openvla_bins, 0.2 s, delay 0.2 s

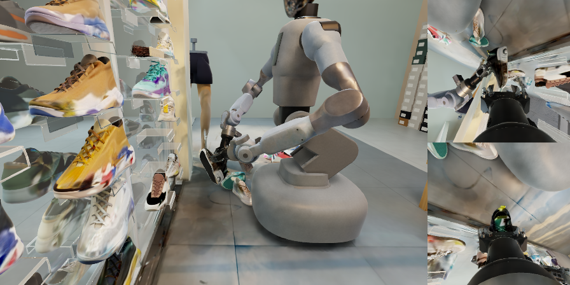R 22 142 1247, -29 95 -16, 59 4 -81, 78. L 3 61 1121, -44 10 89, -76 49 -43, 65. Camera 831, 0 -95 -30

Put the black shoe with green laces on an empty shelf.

128 128 128 128 128 128 92 121 131 143 127 121 121 220
